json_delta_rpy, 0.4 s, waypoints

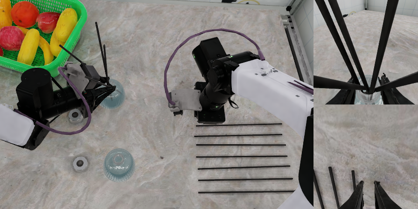R 315 -191 40, 9 4 -100, 100 0 9, 13. L 378 54 75, 51 -84 -21, -86 -52 1, 29. Camera 4 -5 708, 45 -9 -89, -3 -100 9

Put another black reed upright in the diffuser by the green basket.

{"right": {"position": {"x": -10.9, "y": -4.4, "z": -2.6}, "rotation": {"roll": -1.7, "pitch": 2.5, "yaw": 0.3}}, "left": {"position": {"x": 0.1, "y": 0.1, "z": 0.0}, "rotation": {"roll": 0.1, "pitch": 0.2, "yaw": -0.4}, "grip": 0.20}}
